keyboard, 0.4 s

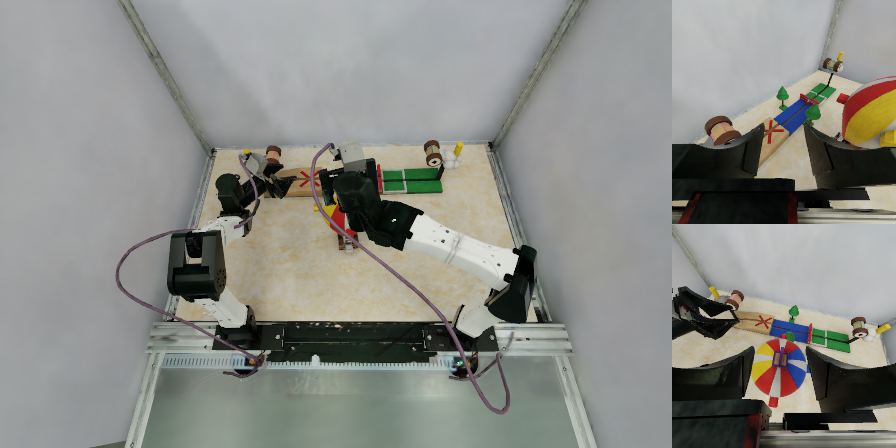R 0 628 484, -19 25 95, 98 -6 21, 80. L -179 747 605, 73 -6 68, 69 -1 -73, 61. Camera 972, -3 87 49, 100 4 0

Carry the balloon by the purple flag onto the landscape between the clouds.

R> a2 f3 e1
